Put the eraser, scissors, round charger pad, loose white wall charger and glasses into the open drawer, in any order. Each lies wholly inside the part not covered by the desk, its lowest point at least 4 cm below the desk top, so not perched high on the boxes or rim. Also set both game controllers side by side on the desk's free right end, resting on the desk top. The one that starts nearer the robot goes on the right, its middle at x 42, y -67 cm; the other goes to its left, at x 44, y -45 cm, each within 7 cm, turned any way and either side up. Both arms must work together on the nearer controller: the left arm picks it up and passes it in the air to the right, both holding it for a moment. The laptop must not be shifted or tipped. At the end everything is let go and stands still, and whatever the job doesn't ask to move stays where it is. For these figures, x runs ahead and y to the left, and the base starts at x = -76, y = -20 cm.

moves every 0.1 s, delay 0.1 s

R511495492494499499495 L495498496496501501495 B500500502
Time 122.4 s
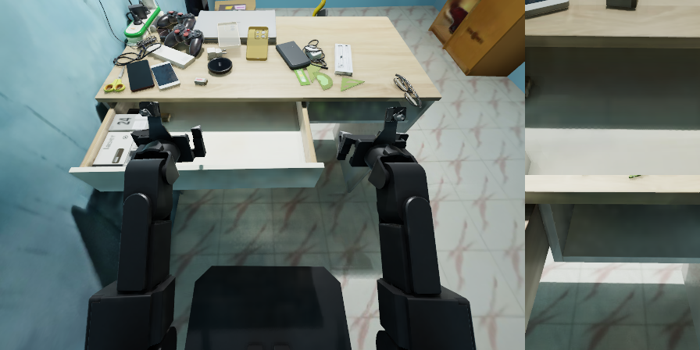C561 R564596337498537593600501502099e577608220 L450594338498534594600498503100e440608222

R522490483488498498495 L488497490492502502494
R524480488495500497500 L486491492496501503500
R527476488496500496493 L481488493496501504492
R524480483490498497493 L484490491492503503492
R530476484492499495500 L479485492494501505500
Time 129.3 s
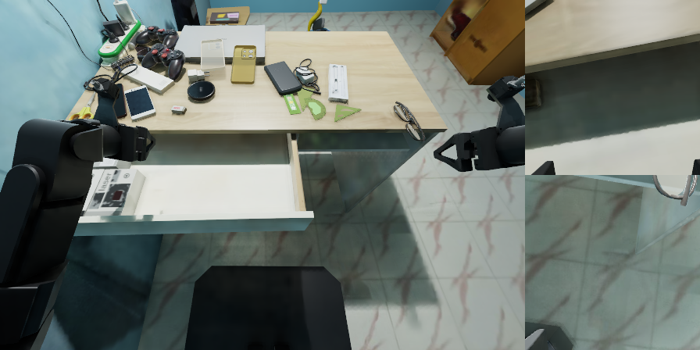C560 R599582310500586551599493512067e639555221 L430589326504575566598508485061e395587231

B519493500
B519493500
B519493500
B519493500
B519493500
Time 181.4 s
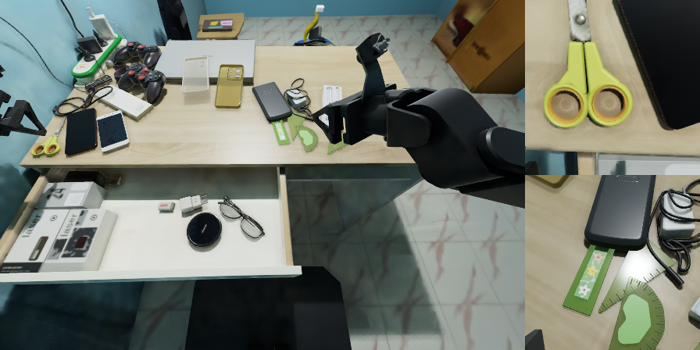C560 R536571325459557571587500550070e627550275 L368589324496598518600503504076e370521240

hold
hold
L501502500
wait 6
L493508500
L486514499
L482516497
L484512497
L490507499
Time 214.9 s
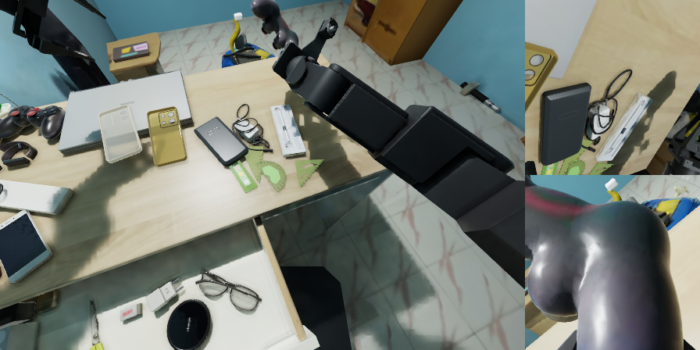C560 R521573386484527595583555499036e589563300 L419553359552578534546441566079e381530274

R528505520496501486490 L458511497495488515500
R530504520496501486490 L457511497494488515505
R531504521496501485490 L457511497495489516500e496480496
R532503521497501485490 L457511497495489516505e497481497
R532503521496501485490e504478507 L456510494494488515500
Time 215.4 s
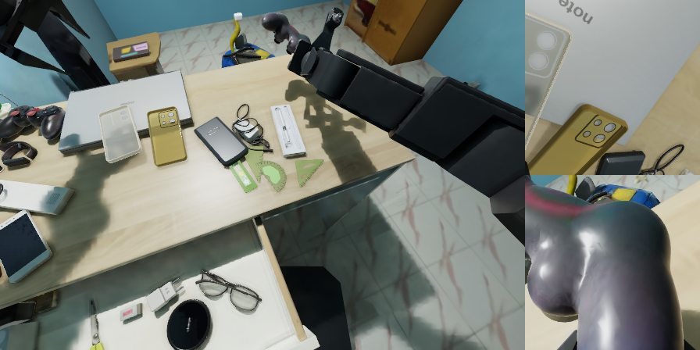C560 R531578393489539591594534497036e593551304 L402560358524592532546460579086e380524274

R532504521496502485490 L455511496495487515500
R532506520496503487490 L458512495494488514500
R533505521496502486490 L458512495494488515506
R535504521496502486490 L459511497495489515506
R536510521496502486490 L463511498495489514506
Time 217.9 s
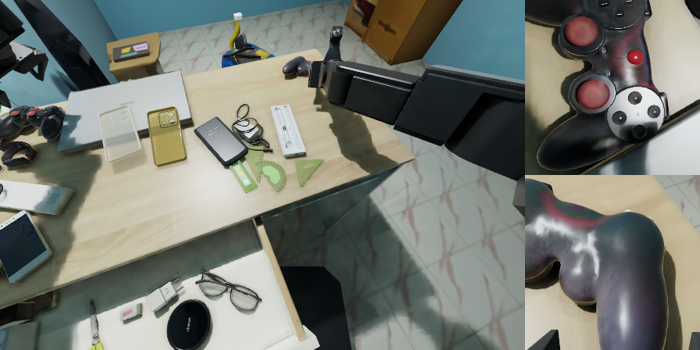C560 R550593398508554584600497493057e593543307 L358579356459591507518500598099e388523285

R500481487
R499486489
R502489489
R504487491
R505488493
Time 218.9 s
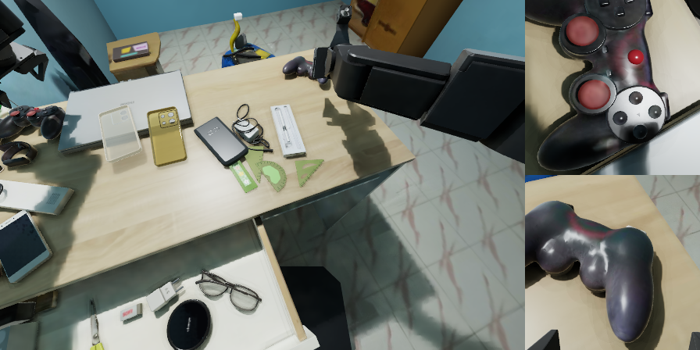C560 R548580391507552585600496495057e599538306 L357578356457590507518501598099e388524285

R506498494 L503503501
R506500496
R506500498
R506500498 L501499502
R506500498
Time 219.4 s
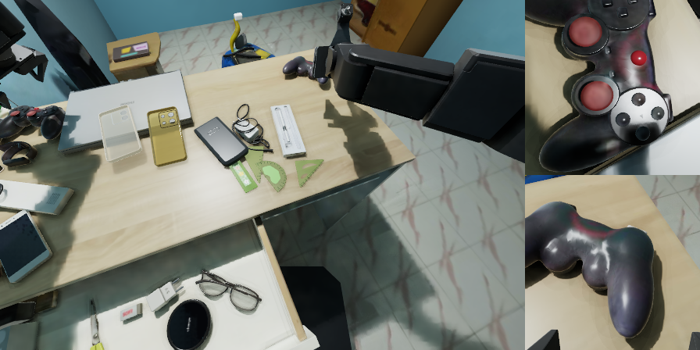C560 R548580390507553585600496495057e600538305 L358579356459591507518500598099e388525285

R506500498
R505501499
R503500499
hold
hold
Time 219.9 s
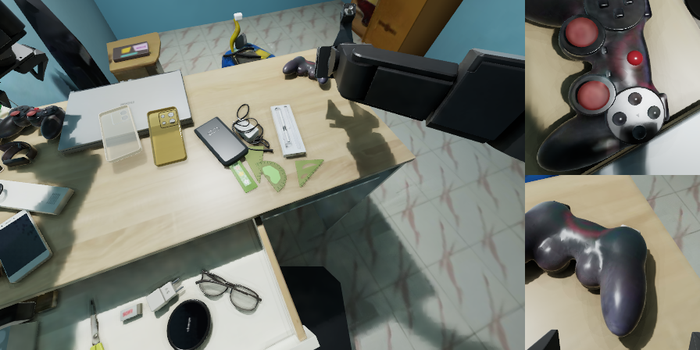C560 R549580390507553585600496495057e600538305 L358579356459591508518500598099e388526285

hold
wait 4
L491512500503498500500
L482524500506496499500
L482532496505495496500
L480531496505495497500
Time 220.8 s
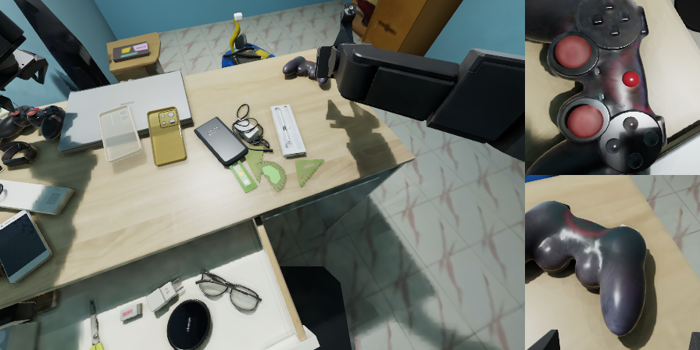C560 R549580390507553585600496495057e601538305 L352586356458590512516494599099e388531284

L480528499506495497500
L484526497505495497500
L488524497502496498500
L490522500
L494520501
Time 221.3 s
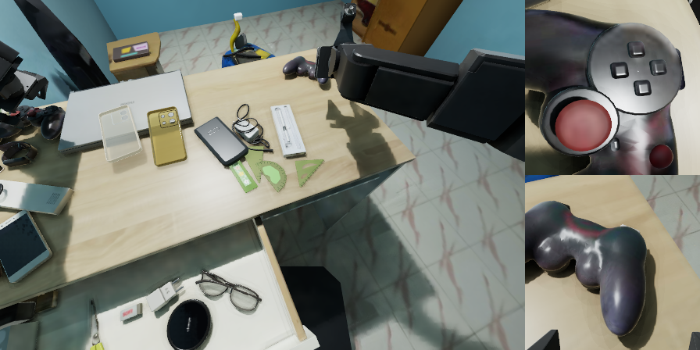C560 R549580390507553585600496495057e601538305 L344598357459589517512487598099e390537284

L495516500
L496510501
L497507500
L499504501501499499460
L500504500500499499460
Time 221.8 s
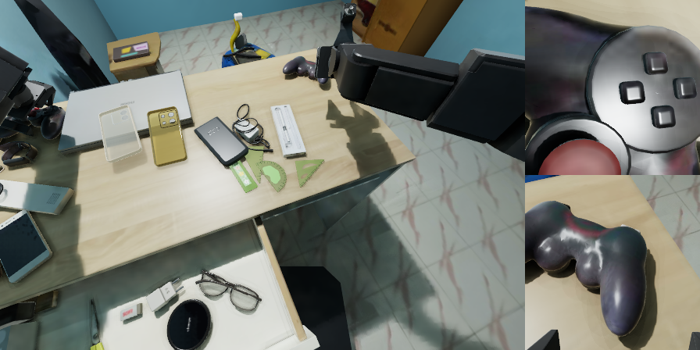C560 R549580390507553585600496495057e601538305 L342603357459590515510488599086e393538287

L503502501501500499460
L502502500500499499471
L502502500500500499471
L501502499500500499471
L501486499
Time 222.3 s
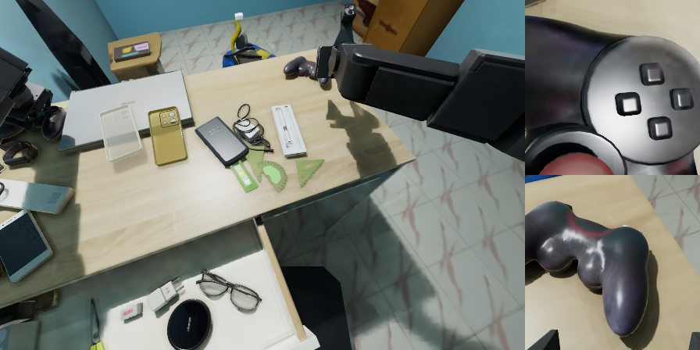C560 R550580390507553585600496494057e601538305 L343603358459590516510487599072e393538287

L501471499
L500453504
L500441508502502503490
L506436513504502504490
L512438515505501504490e494480498
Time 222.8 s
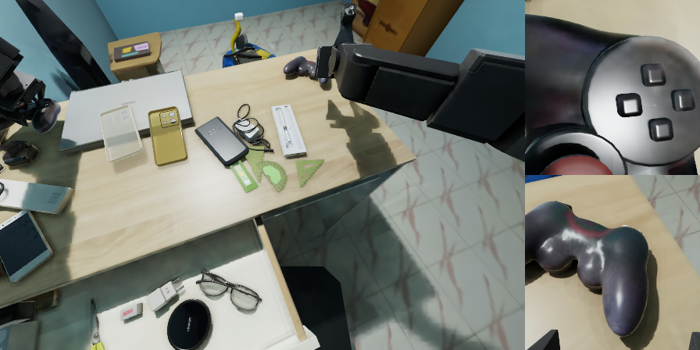C560 R550580390507553585600496494057e601538305 L347590356462592512508490599072e390534286

L508462510503502503490e497490499
L503481509504502500490
L498487504503500500490
L498487503
L498488504
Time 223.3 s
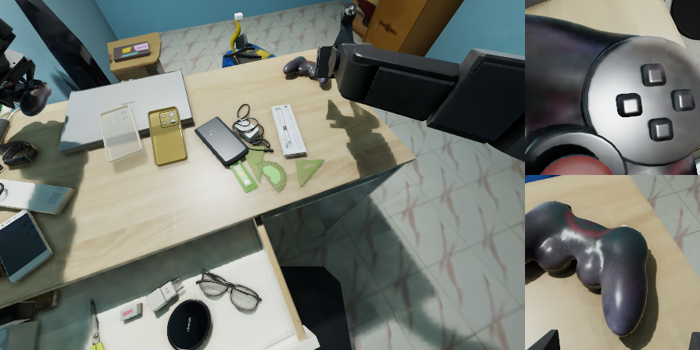C560 R550580390507553585600496494057e601538305 L350583358460591513510491599072e389531285

L498487504503500500490
L498489503
L497492501
L496497499
L496498498
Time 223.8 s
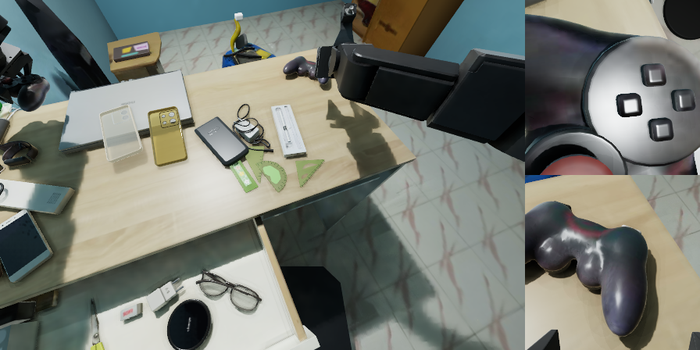C560 R550580390507553585600496494057e601538305 L350580359460590515511488599072e389530285

L497499499
hold
hold
hold
hold
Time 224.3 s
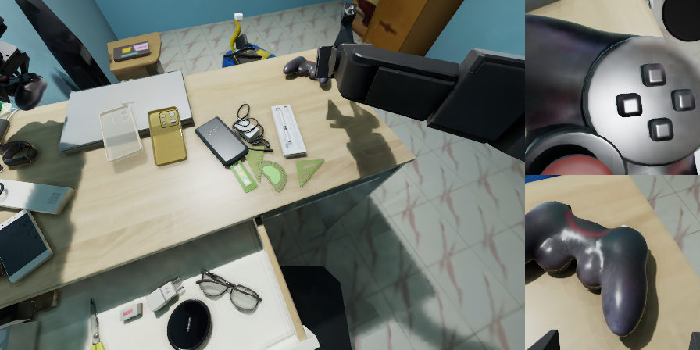C560 R550580390507553585600496494057e601538305 L349580359460590515510488599072e389530285

L515502504500506500490
L529502508500511500490
L529504508499512501490
L532511507498512501490
L534514505497513501490
L538513507497515501490
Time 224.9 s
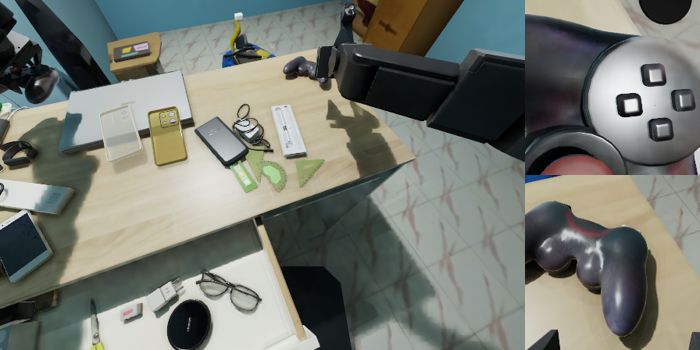C560 R550580390507553585600496494057e601538305 L362577364463590524526485595072e388530284

L538511508498515501490
L539511508498515501490
L540513507498514501490
L541514507498515501490e505514503
L544514508497516500490
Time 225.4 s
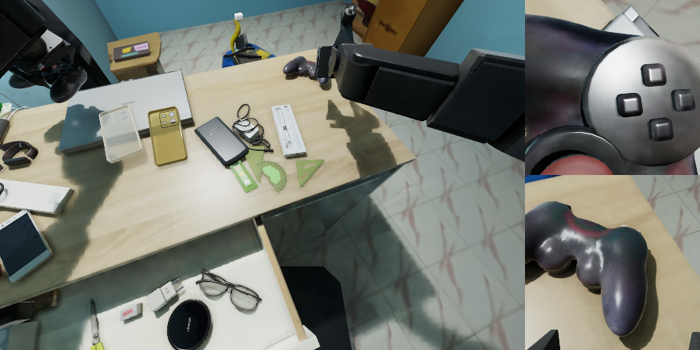C560 R550580390507553585600496494057e601538305 L377577368468589532547486587072e388532284

L547515510498515499490
L550512512499516499490
L550513511498517500490
L548515509497516500490
L547515509498515500490
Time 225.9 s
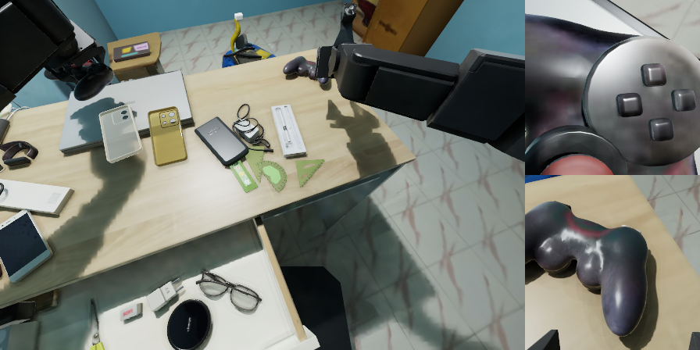C560 R550580390507553585600496494057e601538305 L395578374476589538565486574072e391534286

L548512510498516500490
L548512509498516500490
L547512509498515501490e515513512
L548512508498515500490e516514512
L549512509499515499490
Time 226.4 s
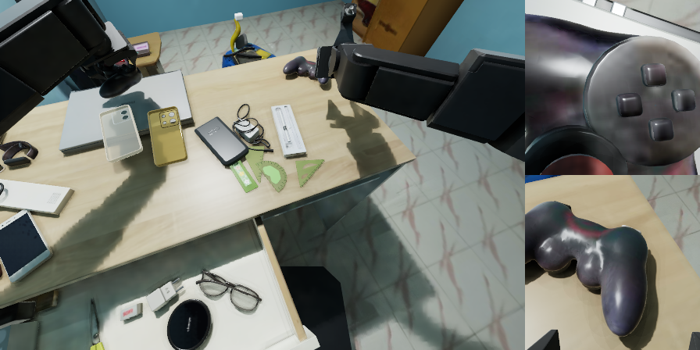C560 R550580390507553585600496494057e601538305 L412579380484589543581487557072e396536291

L548514507498515499490
L547514507498515500490
L546513507498515500490
L547514506498514500490
L545513507498514500490
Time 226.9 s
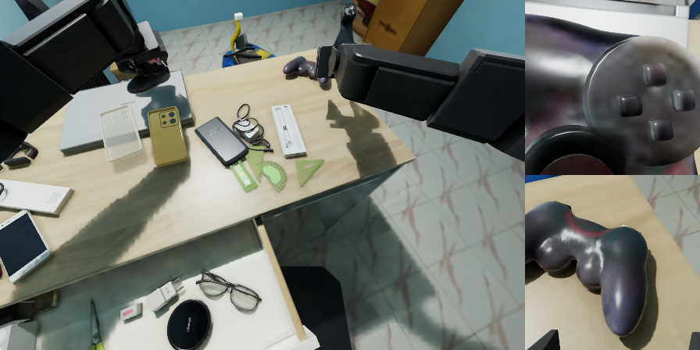C560 R550580390507553585600496494057e601538305 L431581384495589545592487536072e402538296

L544512508498514500490
L543509508498513500490
L543505510499514500490
L543502511499514500490
L543503510499513500490e524506514
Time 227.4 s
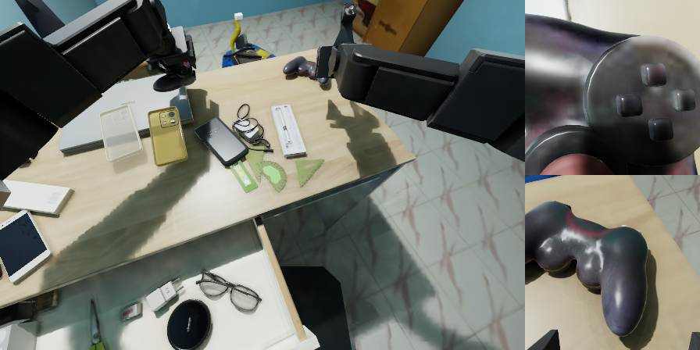C560 R550580390507553585600496494057e601538305 L449583388506590544598487513072e410539301

L543505510499513500490e525507514
L544507509499512499490
L542508508499512499490
L542505509500513500490
L541502510500513500490
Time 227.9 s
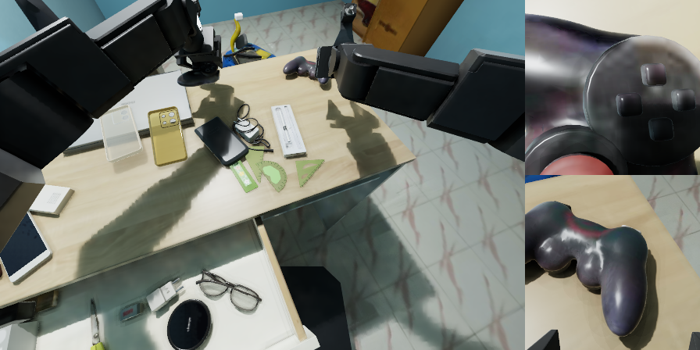C560 R550580390507553585600496494057e601538305 L467585393516590541599487491072e421540307

L543504510499513500490
L542506510499513501490
L541507509499512501490
L534517507499510500490
L528528506499508501490
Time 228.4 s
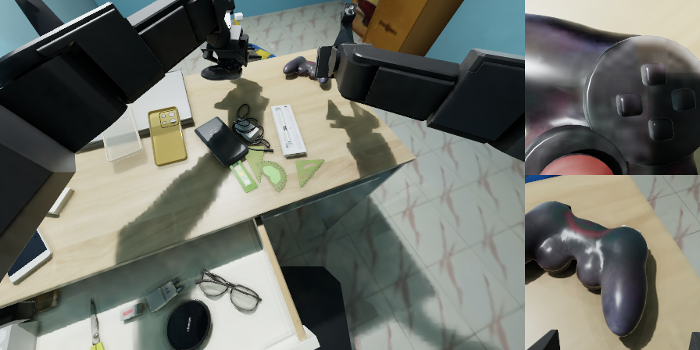C560 R550580390507553585600496494057e601538305 L485586398526589538594487468072e433538312

L521533502498505501490
L514537499498503501490e523516502
L508542496498501501490
L507539493496499499490
L507535490495501500490
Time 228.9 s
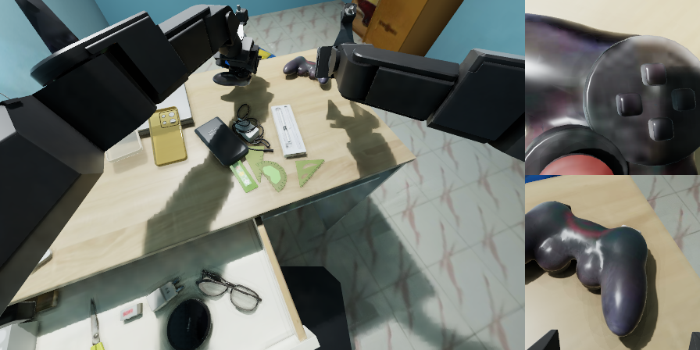C560 R550580390507553585600496494057e601538305 L488597401526589537593488464071e441539314

L509520493498501500522
L511513493498501500522
L513510493499502500519
L512509494
L512509493499503500500
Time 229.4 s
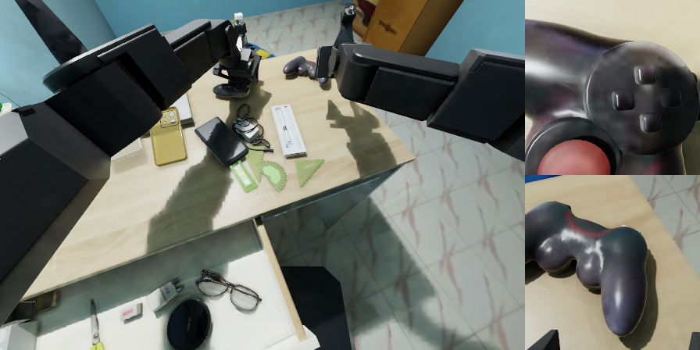C560 R550580390507553585600496494057e601538305 L487601401525589537593488465092e443541314

L512509493498503500500
L511508494
L503492490
L495475486
L490457487
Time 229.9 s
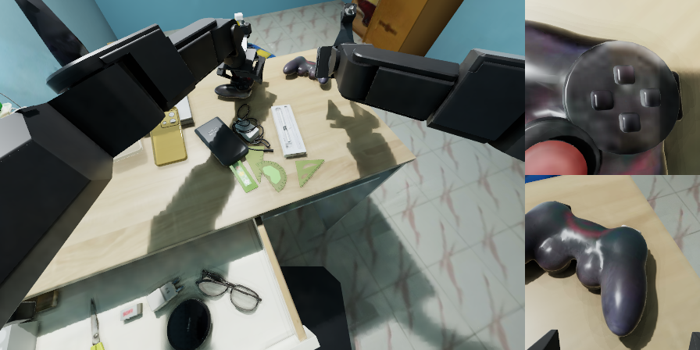C560 R550580390507553585600496494057e601538305 L491597397525591534592488463092e441541313

L484447490
L487444491
L490437495504501499500
L494454501504500499500
L494477504504500499500
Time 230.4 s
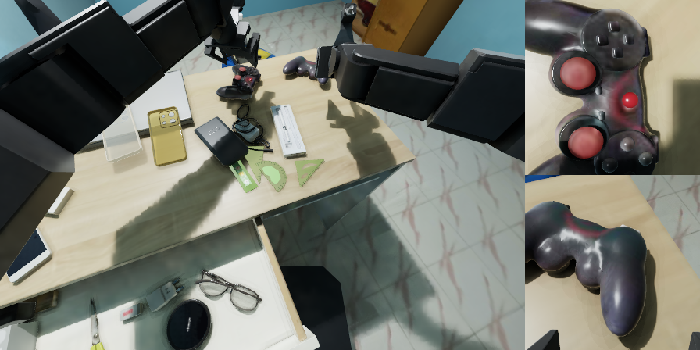C560 R550580390507553585600496495057e601538305 L488577391526590534592487463092e430537311

L493495502
L491497502
L491497502
L491497502
L492498501
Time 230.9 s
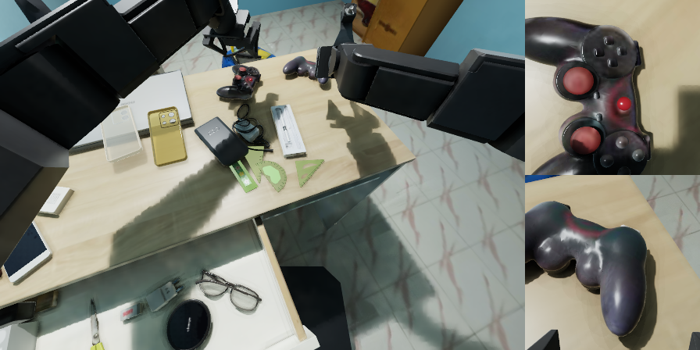C560 R550580390507553585600496494057e601538305 L486576392526590535592488463092e429536311

L496499501
hold
hold
hold
hold
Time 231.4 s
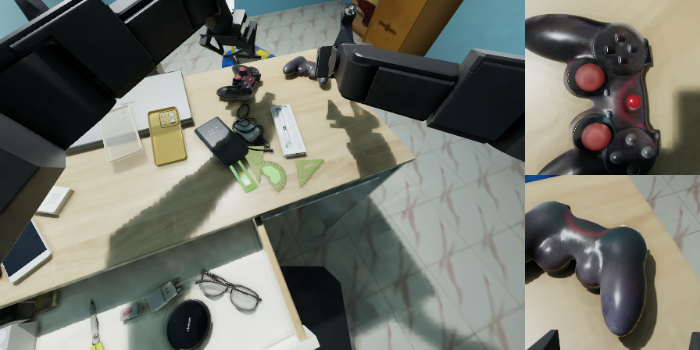C560 R550580390507553585600496494057e601538305 L485576392526590535592487463092e428536311

hold
hold
hold
hold
hold
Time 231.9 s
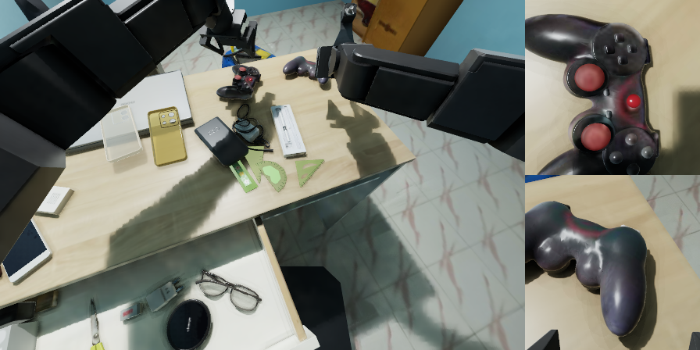C560 R550580390507553585600496494057e601538305 L485576392526590535592487463092e428536311

hold
hold
hold
hold
hold
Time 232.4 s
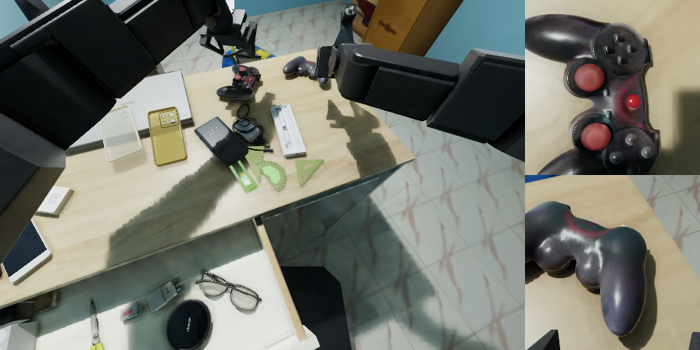C560 R550580390507553585600496494057e601538305 L485576392526590535592487463092e428536311

done
